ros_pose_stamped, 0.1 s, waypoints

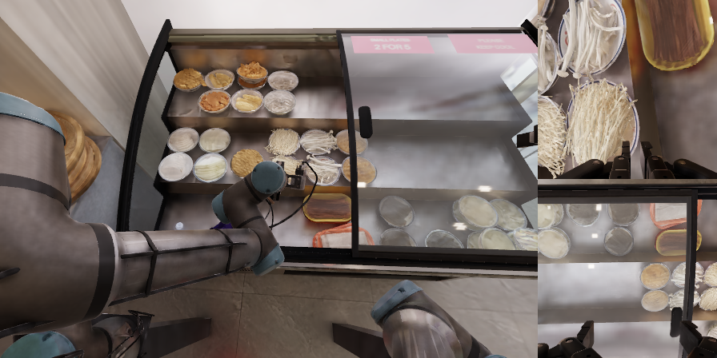R 373 -467 492, 47 2 -89, 0 100 2, 88. L 511 -25 87, 45 -9 -89, -88 13 -46, 14. Camera 115 -20 798, 49 4 -87, 4 -100 -2
right_pose: {position: {x: 0.3735, y: -0.4671, z: 0.4922}, orientation: {x: 0.004, y: 0.971, z: 0.009, w: 0.240}}
right_gripper: {position: 0.0876}
left_pose: {position: {x: 0.5115, y: -0.0255, z: 0.0868}, orientation: {x: -0.633, y: 0.737, z: -0.186, w: 0.147}}
left_gripper: {position: 0.0137}

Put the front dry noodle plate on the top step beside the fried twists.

left_pose: {position: {x: 0.5115, y: -0.0073, z: 0.1051}, orientation: {x: -0.620, y: 0.748, z: -0.189, w: 0.145}}
left_gripper: {position: 0.0142}
